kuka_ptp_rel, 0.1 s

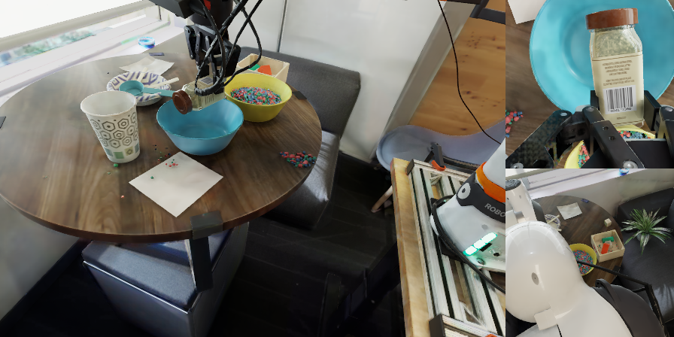R joints 9 12 -4 -109 -1 121 123, 604 54 124, 0 0 -100, 88 -47 0, 46. Camera 372 517 365, 19 -72 -67, -93 -34 10

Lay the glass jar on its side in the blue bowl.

PTP_REL {A1 0.03, A2 0.59, A3 0.10, A4 -0.99, A5 0.01, A6 1.60, A7 0.14}
GRIP(8.9)
